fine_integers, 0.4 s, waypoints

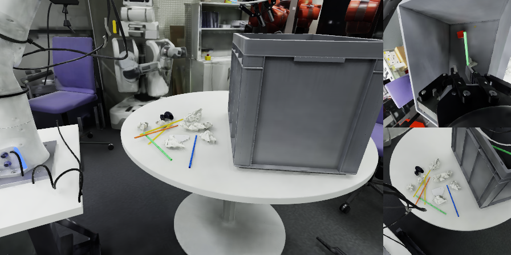R 814 -150 476, 43 -26 -87, -74 44 -50, 23. Camera 223 -810 458, 39 83 -41, 91 -42 0
81399,-14988,47594,-13885,24475,-6574,2318

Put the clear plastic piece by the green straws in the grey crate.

79254,-13809,49021,-13826,24515,-6561,8106
